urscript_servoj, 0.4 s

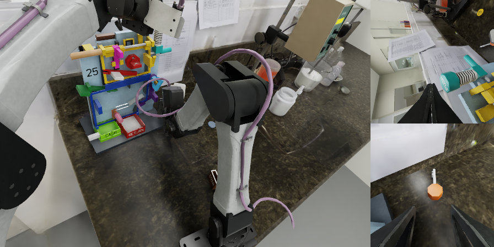R joints 0 120 46 42 22 13, 470 -295 36, 78 -38 -49, -43 -90 0, 52. L joints -39 128 141 -34 13 95, 464 -199 386, 56 -75 -35, -21 28 -94, 0. Camera -34 6 597, 54 -41 -74, -41 -89 20
servoj([-0.0049, 2.0920, 0.7948, 0.7395, 0.3862, 0.2229]) # right
rq_move(108) # right
servoj([-0.6886, 2.2390, 2.4684, -0.5965, 0.2269, 1.6517]) # left
rq_move(255) # left

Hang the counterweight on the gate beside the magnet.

servoj([-0.0124, 2.0975, 0.8021, 0.7399, 0.3851, 0.2185]) # right
rq_move(106) # right
servoj([-0.6874, 2.2398, 2.4630, -0.5925, 0.2255, 1.6513]) # left
